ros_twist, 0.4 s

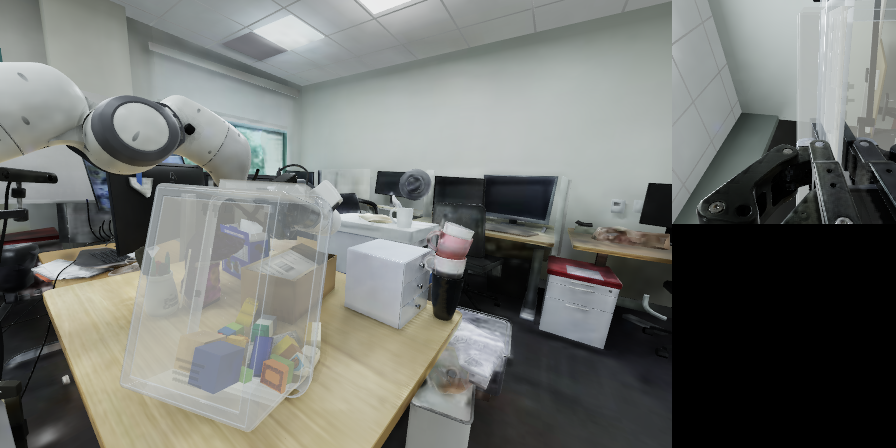R 446 -221 306, -93 -24 28, -27 -9 -96, 13. Camera 130 -592 351, 81 56 -18, 57 -82 4

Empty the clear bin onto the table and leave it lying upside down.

twist: {linear: {x: 0.000, y: 0.004, z: 0.011}, angular: {x: -0.04, y: 0.02, z: 0.00}}
gripper: {position: 0.000}
